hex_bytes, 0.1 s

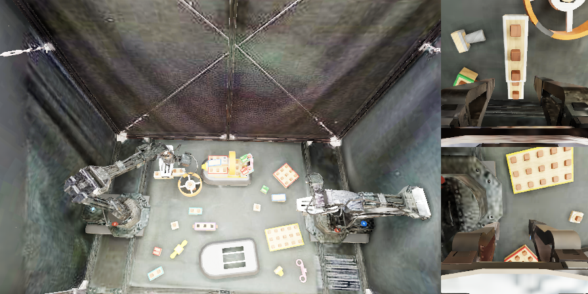R 360 1030 210, 0 100 0, -100 0 2, 40. L -259 1132 438, -8 100 0, 2 0 -100, 52. Camera 1228, 0 90 44, 100 0 0

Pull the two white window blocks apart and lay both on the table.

8008008008008008003C07FD80180A800800800000
